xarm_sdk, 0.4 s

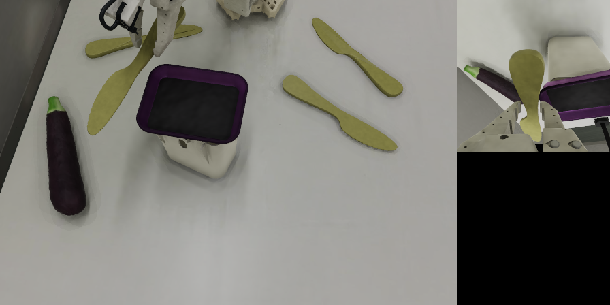R 189 -119 155, 37 -24 -90, 50 86 -3, 19. Camera 479 -40 495, -43 0 -90, 2 100 -1
arm.set_servo_cartesian([188.7, -118.6, 155.2, -178.1, 26.1, 150.7])
arm.set_gripper_position(139)

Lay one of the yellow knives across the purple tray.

arm.set_servo_cartesian([253.1, -67.6, 161.6, -178.6, 24.9, 165.7])
arm.set_gripper_position(0)
